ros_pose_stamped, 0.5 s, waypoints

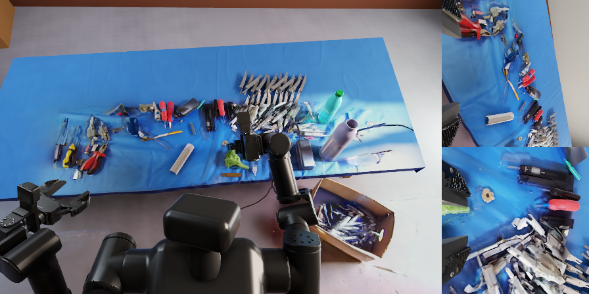R 519 -113 68, 48 10 -87, 16 -99 -2, 41. L 271 438 253, 76 -31 -57, -38 -93 0, 82. Camera -39 -32 1178, 44 0 -90, 0 -100 0
right_pose: {position: {x: 0.5191, y: -0.1128, z: 0.0680}, orientation: {x: -0.964, y: -0.076, z: -0.253, w: 0.032}}
right_gripper: {position: 0.0409}
left_pose: {position: {x: 0.2713, y: 0.4385, z: 0.2534}, orientation: {x: 0.869, y: -0.171, z: 0.456, w: 0.089}}
left_gripper: {position: 0.0824}

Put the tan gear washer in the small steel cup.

right_pose: {position: {x: 0.5490, y: -0.0547, z: 0.0620}, orientation: {x: -0.987, y: -0.088, z: -0.131, w: 0.012}}
right_gripper: {position: 0.0398}
